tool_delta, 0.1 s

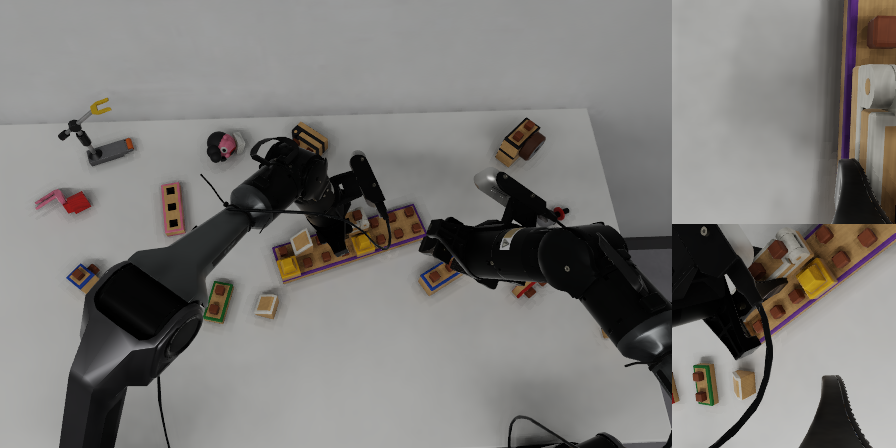R 144 659 272, -42 84 35, 82 52 -24, 47. L 7 801 377, 25 96 9, 33 1 -95, 31. Camera 853, 0 90 43, 100 -1 0

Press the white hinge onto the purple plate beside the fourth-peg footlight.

R500500500500500500501 L498500506500500500489
